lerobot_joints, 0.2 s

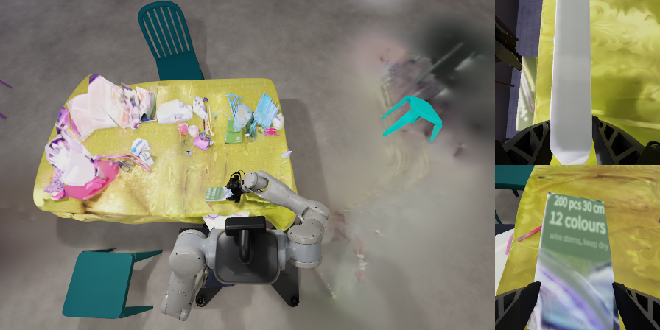R joints -61 -63 34 -107 0 47 51, 303 98 52, -1 65 -76, 100 1 0, 64. L joints -45 71 102 -66 87 -3 74, 128 197 -64, 94 -34 0, 0 -1 -100, 26. Camera -19 -15 1275, 37 0 -93, -5 -100 -2
{"right_j1.pos": -60.7, "right_j2.pos": -63.1, "right_j3.pos": 33.6, "right_j4.pos": -107.0, "right_j5.pos": 0.4, "right_j6.pos": 47.1, "right_j7.pos": 51.3, "right_grip.pos": 78, "left_j1.pos": -44.7, "left_j2.pos": 71.1, "left_j3.pos": 101.6, "left_j4.pos": -65.7, "left_j5.pos": 87.4, "left_j6.pos": -3.1, "left_j7.pos": 73.9, "left_grip.pos": 32}

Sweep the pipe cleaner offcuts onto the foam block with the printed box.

{"right_j1.pos": -59.1, "right_j2.pos": -65.4, "right_j3.pos": 32.9, "right_j4.pos": -104.0, "right_j5.pos": 0.0, "right_j6.pos": 47.0, "right_j7.pos": 51.5, "right_grip.pos": 29, "left_j1.pos": -44.9, "left_j2.pos": 70.0, "left_j3.pos": 100.8, "left_j4.pos": -64.6, "left_j5.pos": 86.6, "left_j6.pos": -4.4, "left_j7.pos": 74.9, "left_grip.pos": 0}
